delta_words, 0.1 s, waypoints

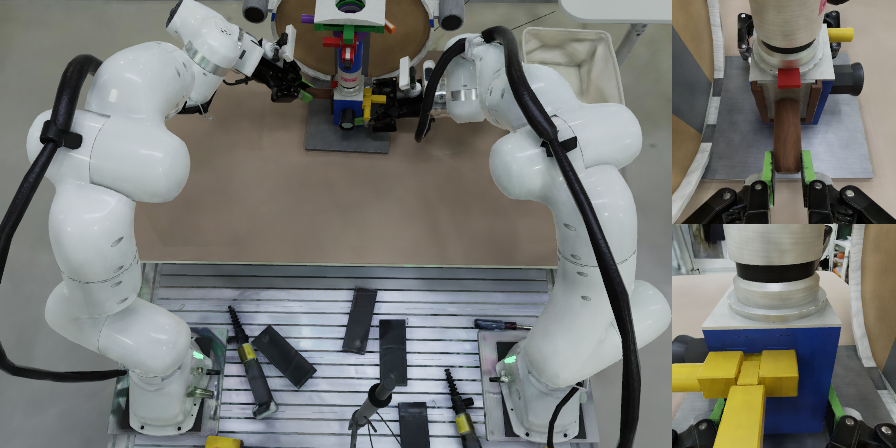R 33 1120 824, -97 21 6, 6 0 100, 72. L -82 1074 836, 74 67 -5, -6 0 -100, 24. Camera 1165, -1 91 42, 100 1 0

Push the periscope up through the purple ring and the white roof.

R up 6 away 9 tipaway 0 close 40 L up 4 away 8 tipaway 0 close 24
